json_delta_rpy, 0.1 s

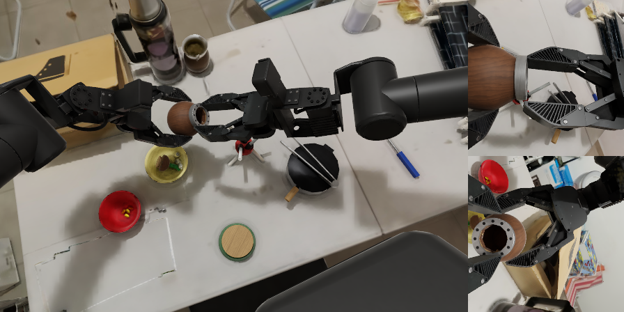R 461 30 251, 43 79 -44, 85 -52 -12, 55. L 480 63 213, -7 -74 -67, -94 28 -21, 80. Camera 166 63 862, 30 -10 -95, -32 -95 0

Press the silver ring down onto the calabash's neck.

{"right": {"position": {"x": 0.0, "y": -0.2, "z": -0.5}, "rotation": {"roll": 0.0, "pitch": 0.2, "yaw": 0.0}, "grip": 0.71}, "left": {"position": {"x": -0.1, "y": -1.4, "z": 0.6}, "grip": 0.36}}
